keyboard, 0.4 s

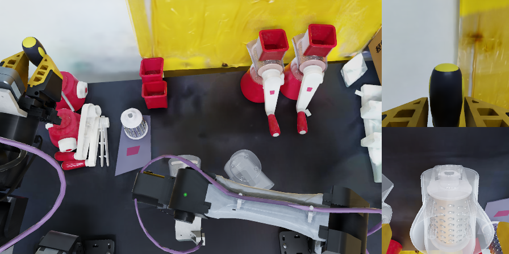R -5 826 120, 0 98 21, -100 1 -5, 91. L -237 479 268, 19 -14 97, 98 0 -19, 27. Camera 969, 0 95 32, 100 0 0

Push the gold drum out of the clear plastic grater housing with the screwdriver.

R> f24 w4 L> x27
